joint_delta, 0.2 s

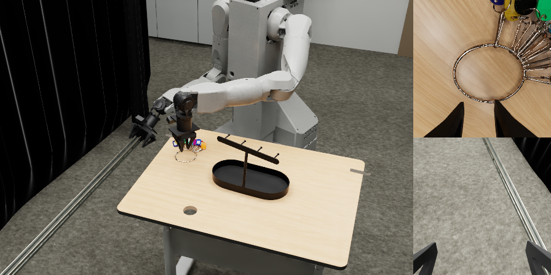R joints 5 -8 0 98 0 -40 1, 607 -280 -215, 79 -6 -61, 3 -99 14, 89. L joints 75 28 -66 -54 -21 7 94, 783 212 53, 1 -1 -100, -96 27 -1, 30. Torso joints -625. Base. Camera 2000 1376 1197, -63 -55 -55, -65 76 0

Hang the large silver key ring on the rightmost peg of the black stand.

L500500500500500500500501 B509498490
